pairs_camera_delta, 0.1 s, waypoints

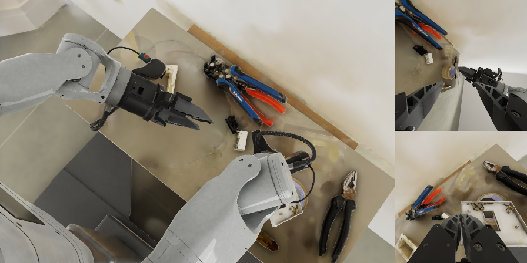R 147 64 996, 24 -8 97, 31 95 0, 2. L 3 -15 949, 88 39 29, 36 -11 -93, 64. Camera 1105, 0 -26 -97

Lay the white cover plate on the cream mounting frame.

R: position x=+4 y=-6 z=-6 rotation rx=+2.2 ry=-1.0 rz=+4.2 grip=-2 | L: position x=+8 y=+3 z=+2 rotation rx=+0.3 ry=-0.9 rz=+1.1 grip=-1
